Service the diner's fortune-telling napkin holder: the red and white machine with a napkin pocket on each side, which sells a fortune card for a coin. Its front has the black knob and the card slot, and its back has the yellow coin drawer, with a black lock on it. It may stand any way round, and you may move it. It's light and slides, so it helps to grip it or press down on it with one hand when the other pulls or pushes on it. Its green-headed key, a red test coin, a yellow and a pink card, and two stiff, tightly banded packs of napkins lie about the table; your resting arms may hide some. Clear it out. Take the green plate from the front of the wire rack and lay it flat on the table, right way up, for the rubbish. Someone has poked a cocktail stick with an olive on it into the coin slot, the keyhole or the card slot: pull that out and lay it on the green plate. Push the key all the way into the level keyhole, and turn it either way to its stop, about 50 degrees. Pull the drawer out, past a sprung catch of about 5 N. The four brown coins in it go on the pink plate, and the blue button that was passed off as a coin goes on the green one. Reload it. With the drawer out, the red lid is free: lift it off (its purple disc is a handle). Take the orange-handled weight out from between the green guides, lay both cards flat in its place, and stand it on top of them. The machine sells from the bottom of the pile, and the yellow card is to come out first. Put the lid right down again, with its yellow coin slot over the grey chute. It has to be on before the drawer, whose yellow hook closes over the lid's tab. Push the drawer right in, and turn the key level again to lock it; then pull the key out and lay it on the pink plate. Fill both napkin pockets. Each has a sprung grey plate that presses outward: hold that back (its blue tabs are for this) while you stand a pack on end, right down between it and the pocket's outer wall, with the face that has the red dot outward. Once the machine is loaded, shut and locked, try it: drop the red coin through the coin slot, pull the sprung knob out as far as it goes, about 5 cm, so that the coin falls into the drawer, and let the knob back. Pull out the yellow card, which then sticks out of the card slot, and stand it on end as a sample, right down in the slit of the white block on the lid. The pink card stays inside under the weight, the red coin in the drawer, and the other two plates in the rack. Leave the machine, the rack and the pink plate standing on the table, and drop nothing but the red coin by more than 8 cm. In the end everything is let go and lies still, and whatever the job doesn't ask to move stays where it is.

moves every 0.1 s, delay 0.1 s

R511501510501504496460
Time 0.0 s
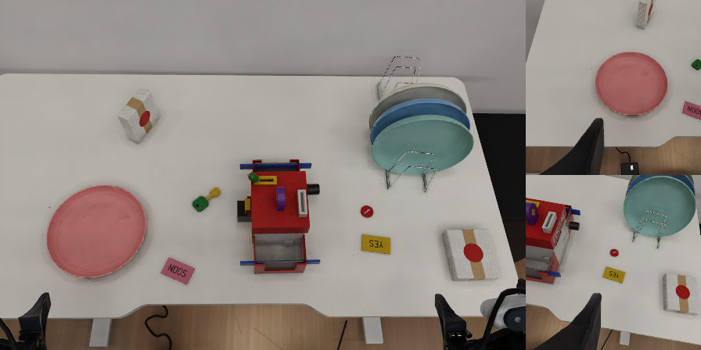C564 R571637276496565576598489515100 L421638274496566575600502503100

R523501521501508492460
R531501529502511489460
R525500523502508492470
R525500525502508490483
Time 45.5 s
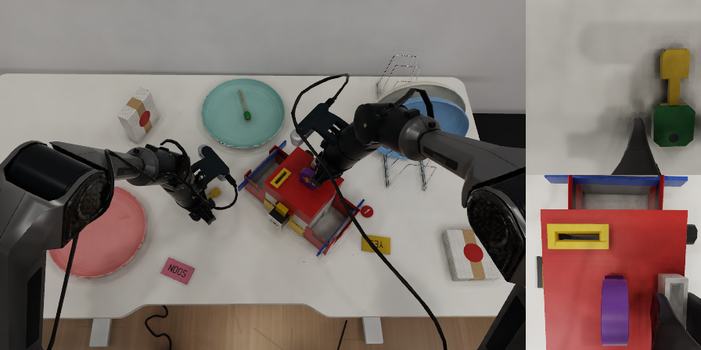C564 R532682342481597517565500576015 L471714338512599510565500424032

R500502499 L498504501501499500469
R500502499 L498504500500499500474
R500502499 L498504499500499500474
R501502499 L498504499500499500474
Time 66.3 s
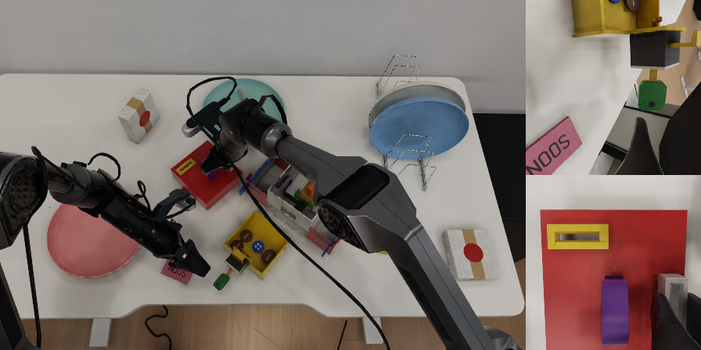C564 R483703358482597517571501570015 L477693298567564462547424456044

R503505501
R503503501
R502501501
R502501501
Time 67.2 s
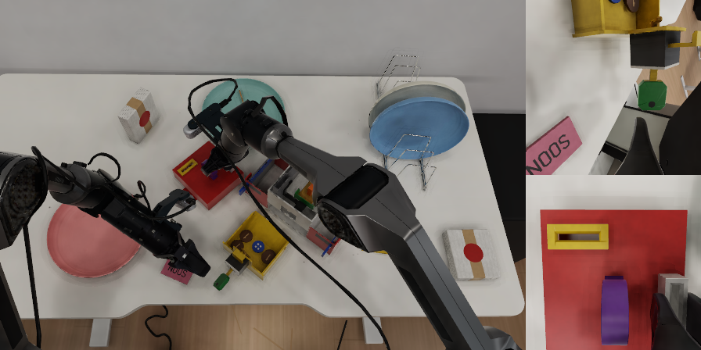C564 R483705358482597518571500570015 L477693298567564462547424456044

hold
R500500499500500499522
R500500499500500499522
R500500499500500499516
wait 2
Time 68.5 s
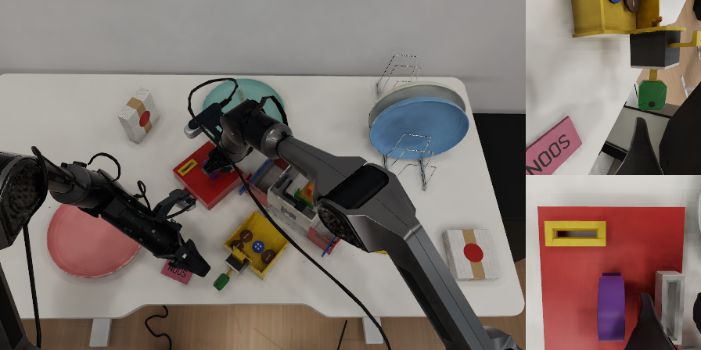C564 R484703358484597518571499570035 L477693298567564462547424456044

R512460504502503502500
R521463508502505502500
R523472509502505502500
R529477515503506502500 L511492506503502504485
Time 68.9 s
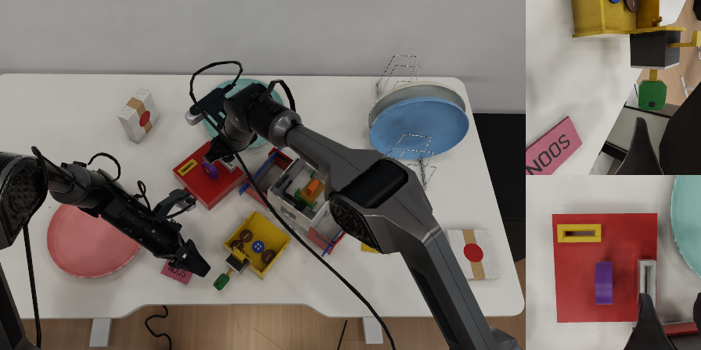C564 R487692359483597519573499569035 L477693298567564462547424456044

R533480518504507502500 L521485513506503507485
R535480520506508503500 L529479518509504510492
R526484516505506503500 L523483513507503508500
R526483517505506503500 L522483513507503508500
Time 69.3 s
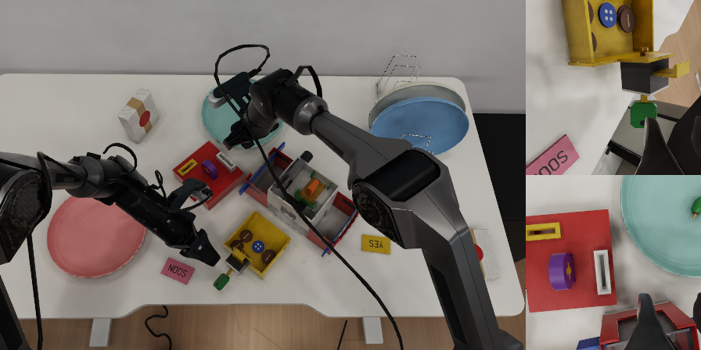C564 R497686364483596523578498563035 L483689302561571464551430450029

R529482518506507503500 L524482516508504509500
R534480519506508503500 L529478519510504510500
R526483516505506503500 L522482514507503508500
R527483516505506503500 L521484514508502508500
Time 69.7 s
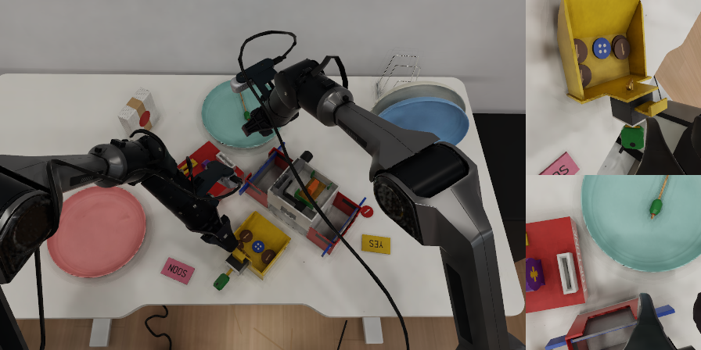C564 R507682370483594529583497556035 L491684308552579468555440442029

R529482517506507503500 L523484516509501508500
R534480519506508503500 L528482518510501509500
R526483516505506503500 L522486514508500507500
R527483516505506503500 L521489514508499506500
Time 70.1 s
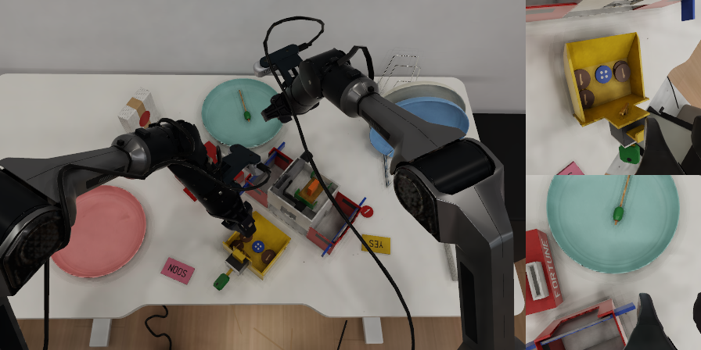C564 R518676376484592535587497548035 L500678314543587476559453435029

R529482516505507503500 L523492514509499507500
R533480518506508504500 L527491517511498508500
R526483515505506503500 L521492513508498506500
R526483515505506503500 L521495513509497505500
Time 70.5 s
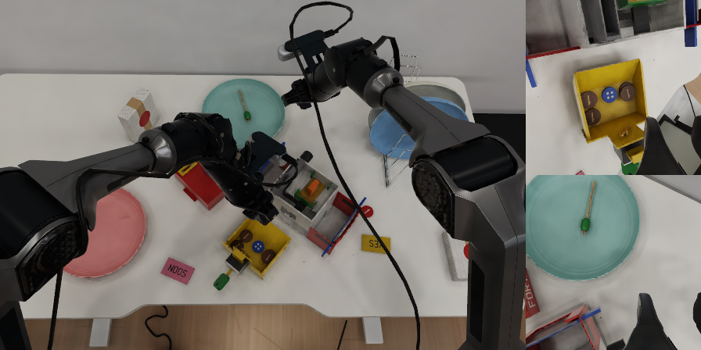C564 R528672382486590540591496541035 L506676319535592485563464431029

R528481516505506503500 L523496515510496505500
R532478519506507504500 L528496518512495505500
R525480516506505504500 L522496514510495503500
R512483511505503503500 L525496517512494503500
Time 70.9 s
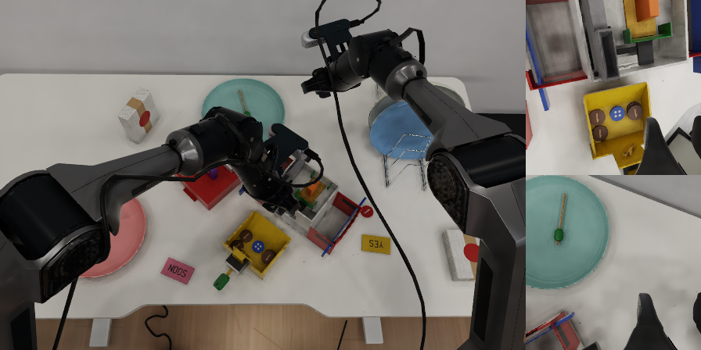C564 R536670385487590543594497535035 L512676323530595494567474430029

R502487507504501502500 L527497519513493503500
R498490504504500502500 L529497520513493503500
R497491503503499502500 L521497514510495501500
R497491503503499502500 L518496511509496501500
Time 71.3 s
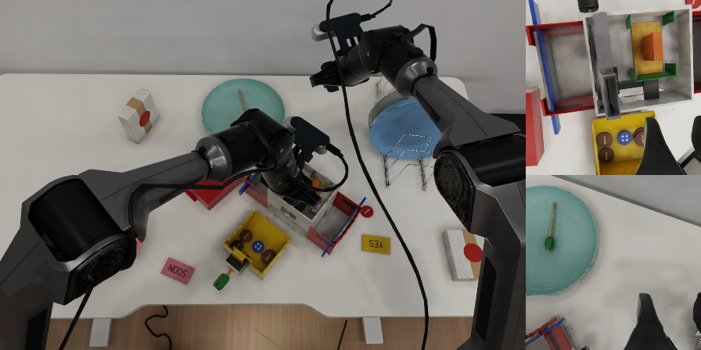C564 R539668387487589545594497533035 L519676329525597508572487432029

R497492502503499501500 L517496510508496501500
R498494502 L518495510508496500500
R499496501 L516496508507497500500
L513496506506498500500
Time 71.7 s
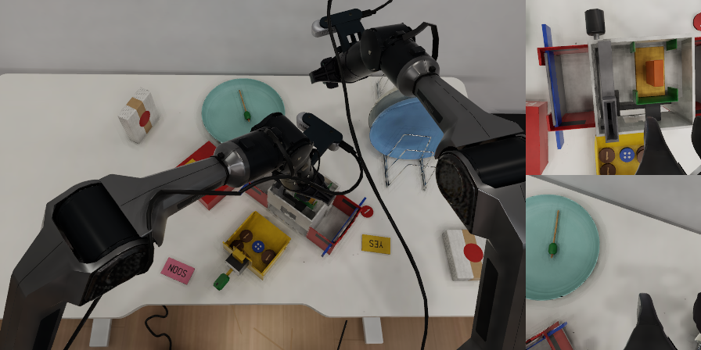C564 R538666388486587547594497533035 L523676332522596516575494434029

R500502499 L512496505505498500500
R499502499 L512496505505498500500
L511496504504498501500
L510496503504498501500
